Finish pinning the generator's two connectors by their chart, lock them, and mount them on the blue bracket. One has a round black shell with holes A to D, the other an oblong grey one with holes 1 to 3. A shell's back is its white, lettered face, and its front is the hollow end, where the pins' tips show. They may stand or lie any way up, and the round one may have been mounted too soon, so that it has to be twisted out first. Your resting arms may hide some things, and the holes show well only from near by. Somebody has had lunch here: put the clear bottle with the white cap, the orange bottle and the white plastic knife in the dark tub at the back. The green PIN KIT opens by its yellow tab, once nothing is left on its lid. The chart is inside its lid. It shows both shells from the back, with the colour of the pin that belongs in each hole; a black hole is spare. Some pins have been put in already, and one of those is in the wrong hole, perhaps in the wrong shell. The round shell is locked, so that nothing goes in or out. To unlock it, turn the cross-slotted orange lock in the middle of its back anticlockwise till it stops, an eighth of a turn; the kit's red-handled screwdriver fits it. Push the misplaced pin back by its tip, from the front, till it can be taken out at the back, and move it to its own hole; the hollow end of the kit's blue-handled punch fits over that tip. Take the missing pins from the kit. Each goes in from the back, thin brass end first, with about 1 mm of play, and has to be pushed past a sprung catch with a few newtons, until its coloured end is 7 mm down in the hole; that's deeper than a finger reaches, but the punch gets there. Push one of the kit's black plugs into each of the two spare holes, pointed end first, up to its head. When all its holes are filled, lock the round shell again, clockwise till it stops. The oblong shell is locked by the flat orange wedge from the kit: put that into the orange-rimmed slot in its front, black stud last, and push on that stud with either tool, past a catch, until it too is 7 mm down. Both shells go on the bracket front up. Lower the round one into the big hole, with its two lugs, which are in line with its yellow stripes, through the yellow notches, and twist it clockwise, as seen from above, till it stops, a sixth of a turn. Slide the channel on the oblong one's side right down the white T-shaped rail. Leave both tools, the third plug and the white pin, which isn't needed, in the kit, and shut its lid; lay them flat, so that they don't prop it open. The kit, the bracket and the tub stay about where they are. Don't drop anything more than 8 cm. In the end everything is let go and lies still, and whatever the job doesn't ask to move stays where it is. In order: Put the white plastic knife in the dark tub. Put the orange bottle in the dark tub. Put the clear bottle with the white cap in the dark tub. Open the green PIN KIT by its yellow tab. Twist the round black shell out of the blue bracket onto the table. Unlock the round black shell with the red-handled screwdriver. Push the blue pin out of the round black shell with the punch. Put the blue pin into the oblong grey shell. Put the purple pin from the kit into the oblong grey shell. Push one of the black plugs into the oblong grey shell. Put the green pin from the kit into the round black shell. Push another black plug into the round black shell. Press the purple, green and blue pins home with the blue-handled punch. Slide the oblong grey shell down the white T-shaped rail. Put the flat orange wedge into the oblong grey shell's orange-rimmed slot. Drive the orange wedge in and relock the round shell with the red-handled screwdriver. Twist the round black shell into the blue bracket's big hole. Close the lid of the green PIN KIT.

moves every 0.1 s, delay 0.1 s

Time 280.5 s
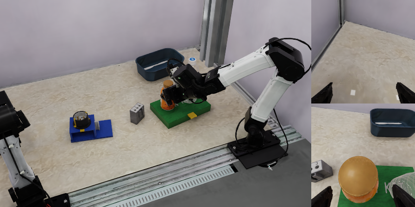C541 R516703503453556568582499557092 L363712470467539586586475545094

R490509506499497500500
R491508505499497499500
R492508505499497499500
R492507505499497499500
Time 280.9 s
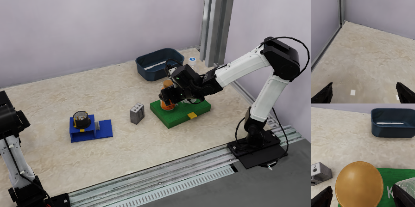C541 R515705505453556568582499557092 L363712470467539586586475545094

R493505504499497500500
R493504503499497500500
R494503501499497500500
R495503501499497499500
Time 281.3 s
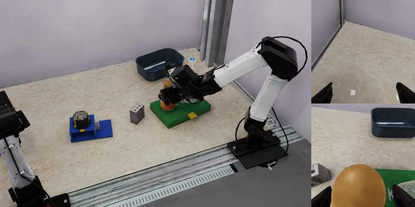C541 R514705506453556568582500557092 L363712470467539586586475545094

R496504501499497499500
R496504501499497499500
R496503501499497499500
R497502500
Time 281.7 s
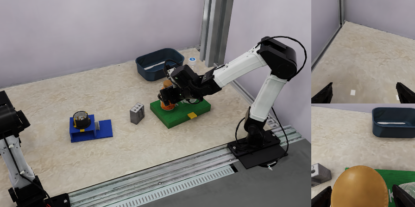C541 R514706506452557567581499558092 L363712470467539586586475545094

R497500500500499500495
R498498500500500500495
R499498500500500500490
R499497500500500501490
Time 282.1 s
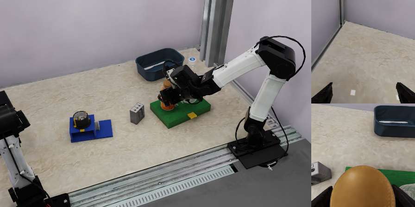C541 R513707506451557566580499560087 L363712470467539586586475545094

R499497500500500501490
R499497500500500501490
R499497500500500501490
R499497501500500501490
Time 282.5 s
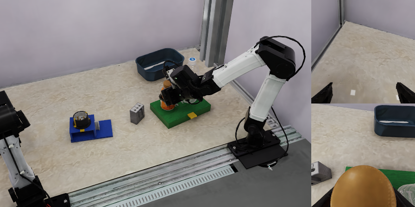C541 R513707506451558566580499560072 L363712470467539586586475545094

R499497501500501501490
R499497501500501500490
R500498501500501500490
R501499500500500500490
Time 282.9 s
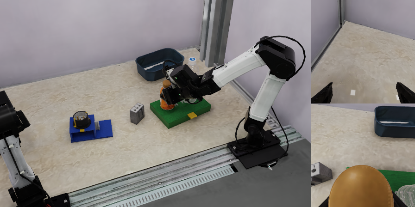C541 R512706506451557566580500560062 L363712470467539586586475545094

R502501500500500499490
R502502500500500499495
R502502500500500499495
R502501500500500499495
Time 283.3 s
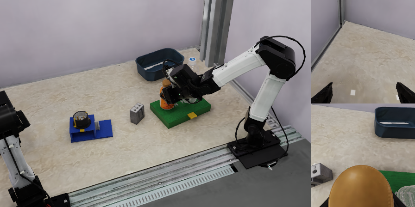C541 R512706506451557566580500560060 L363712470467539586586475545094

R502501500500500500505
hold
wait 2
R501487499
R501474499
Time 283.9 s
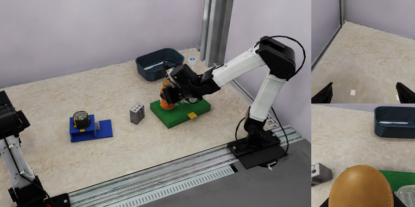C541 R513706506451557566580499560060 L363712470467539586586475545094

R501461500
R498450501
R495447504
R495451506499499497500
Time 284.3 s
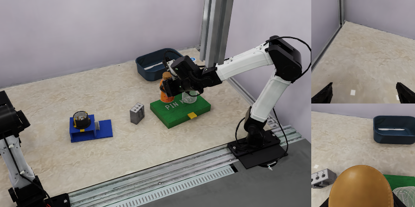C541 R512695506450555566580501560060 L363712470467539586586475545094

R488468516498497495500
R481484524497495493500
R475502531496493492500
R479512520495492491500
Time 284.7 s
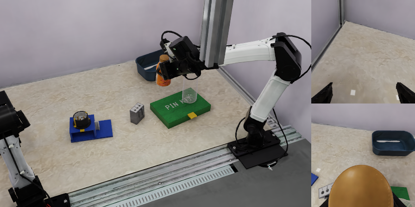C541 R508681513449555567580502559060 L363712470467539586586475545094

R478510521496491494500
R476502523497490497500
R471497533498490499500
R476500526499492499500
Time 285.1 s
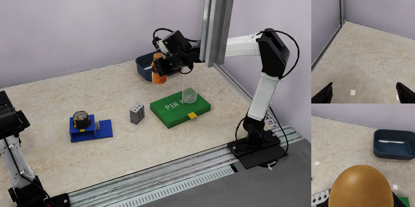C541 R503683522450560562577499563060 L363712470467539586586475545094

R478503525499491499500
R478503527499490499500
R475500537499490500500
R480500530500492501500
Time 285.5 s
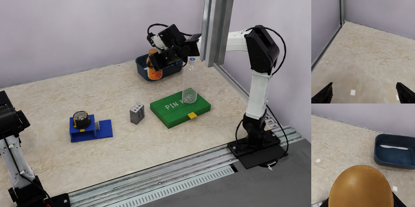C541 R498684531448562558574499567060 L363712470467539586586475545094

R483504529500491500500
R483505528500490501500
R480503538501490502500
R484503531500492502500
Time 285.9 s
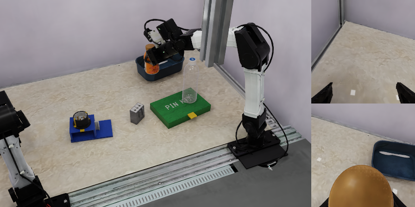C541 R495685542445563555571499571060 L363712470467539586586475545094

R487505531501492502500
R487504531502490502500
R486503539502490503500
R488503531502491503500
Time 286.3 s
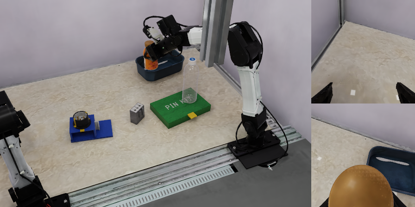C541 R494687553443563553568499573060 L363712470467539586586475545094

R492507532502492503500
R493507531502490503500
R491506538504490504500
R493514540504490504500
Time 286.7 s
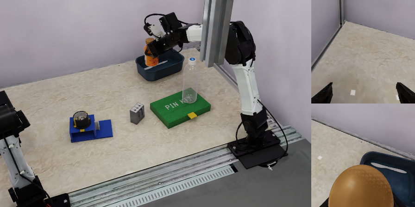C541 R494690564440562551565500576060 L363712470467539586586475545094

R498523538504491504500
R495519524503491504500
R491523514503492504500
R487521508504493504500
